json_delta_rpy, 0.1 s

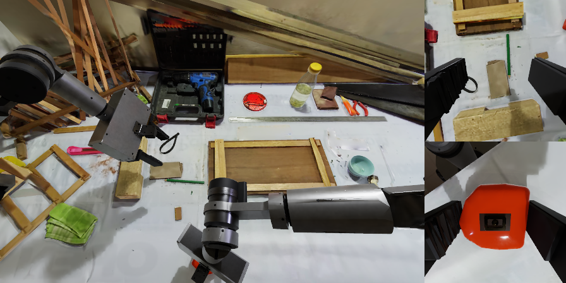R 214 35 26, -14 8 -99, 51 86 0, 67. L 478 170 156, -4 -45 -89, -100 9 0, 72. Camera 243 21 611, 50 1 -87, 1 -100 0

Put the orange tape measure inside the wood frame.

{"right": {"grip": 0.85}}
